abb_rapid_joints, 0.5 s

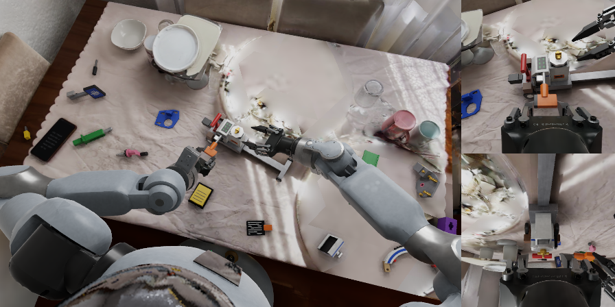R joints 1 58 -72 85 -123 2 26, 470 114 129, 6 86 -50, -100 7 0, 57. L joints 75 -33 7 -138 -80 32 -71, 360 204 121, 65 3 -76, -10 -99 -13, 42. Camera 100 -12 1011, 31 16 -94, 46 -89 0
T_ROB_R: MoveAbsJ [1.3,57.8,-71.6,84.8,-122.7,2.0,26.2], vmax, fine, tool0;
T_ROB_R: g_MoveTo 56.6;
T_ROB_L: MoveAbsJ [74.8,-33.2,6.7,-138.4,-79.8,32.2,-71.0], vmax, fine, tool0;
T_ROB_L: g_MoveTo 41.6;

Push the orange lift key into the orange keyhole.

T_ROB_R: g_MoveTo 56.5;
T_ROB_L: MoveAbsJ [74.2,-35.2,15.8,-132.4,-70.0,21.9,-63.5], vmax, fine, tool0;
T_ROB_L: g_MoveTo 0.0;
